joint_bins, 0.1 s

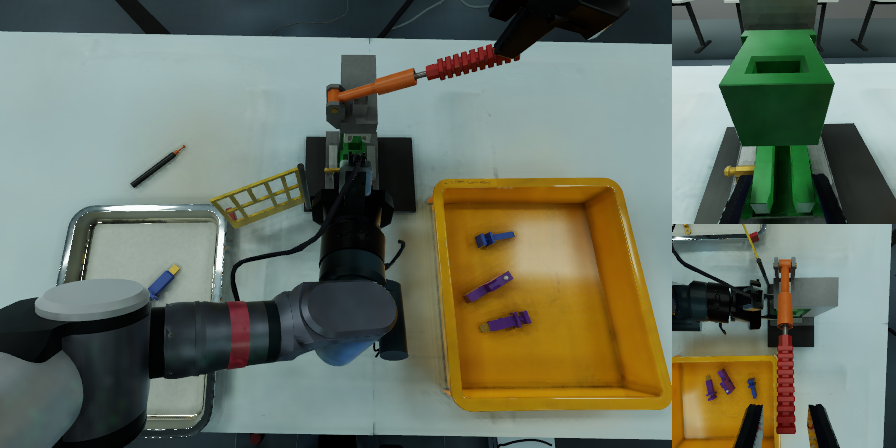R joints -114 -73 81 -95 65 -72 47, 402 -136 356, -1 30 -95, 100 1 0, 31. L joints -49 12 -79 -72 -46 75 -19, 375 -13 65, 93 -1 -38, -1 -100 0, 40. Camera 139 14 612, 29 0 -96, 1 -100 1

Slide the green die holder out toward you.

128 128 128 128 128 128 128 172 127 128 124 126 130 132 127 0
